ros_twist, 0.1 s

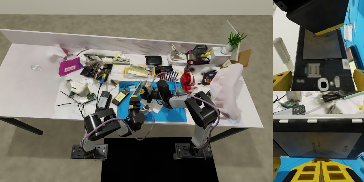R 350 5 69, 32 85 -41, 90 -41 -15, 0. L 290 51 95, 99 8 -10, -11 8 -99, 77. Camera -111 46 962, 47 -2 -88, -1 -100 1

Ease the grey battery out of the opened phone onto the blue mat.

right_twist: {linear: {x: -0.005, y: 0.007, z: -0.027}, angular: {x: 0.00, y: 0.00, z: 0.00}}
right_gripper: {position: 0.000}
left_twist: {linear: {x: 0.000, y: 0.000, z: -0.007}, angular: {x: 0.69, y: 0.05, z: -0.06}}
left_gripper: {position: 0.035}
